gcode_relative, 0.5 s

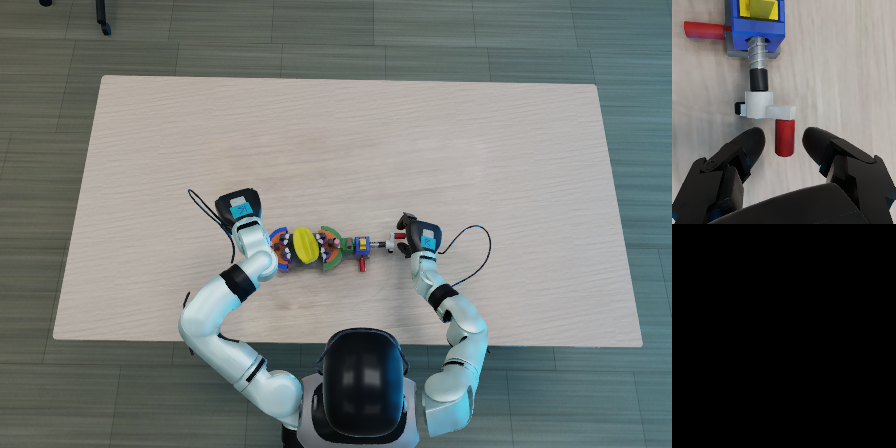R 387 -114 59, 23 37 -90, 96 5 27, 31, tips -11 63 126, -12 102 125, -47 42 56. L 353 237 257, 1 1 -100, 98 19 1, 21, tips 10 66 126, 11 95 129, 46 40 54. Camera 59 57 1200, 30 0 -95, 3 -100 1

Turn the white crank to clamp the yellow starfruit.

T1 G91 G1 X-0.1 Y-0.2 Z-0.1 A-0.1 B0.2 C-0.3 S0.0
T1 M100 (thumb) 1.5 9.4 -2.3
T1 M100 (index) 2.3 -8.2 -2.2
T2 G91 G1 X0.0 Y0.0 Z0.0 A0.0 B0.0 C0.0 S18.2
